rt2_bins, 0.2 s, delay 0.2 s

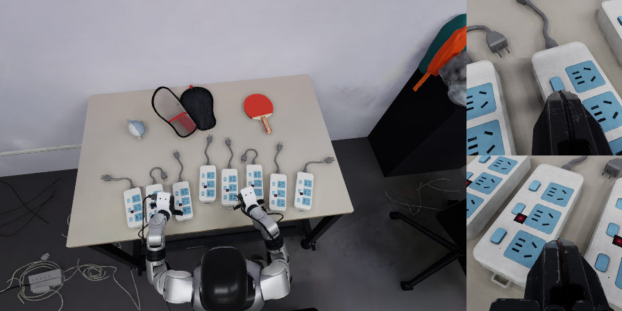R 352 -66 78, 79 34 -51, 39 -92 0, 0. L 352 216 73, 84 -15 -52, -17 -99 0, 0. Camera -81 -21 1164, 49 -1 -87, -4 -100 -1

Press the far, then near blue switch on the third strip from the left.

0 135 136 131 128 128 135 255 143 124 118 128 135 128 255
